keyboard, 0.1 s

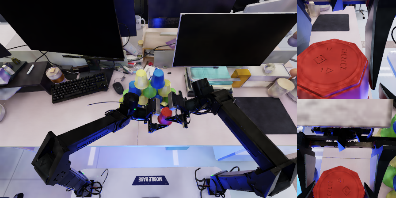R 80 574 281, -82 58 0, 0 0 100, 52. L 76 611 281, 96 26 0, 0 0 -100, 87. Camera 805, 0 85 53, 100 0 0

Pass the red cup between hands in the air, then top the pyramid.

R> x12 L> s1 x4
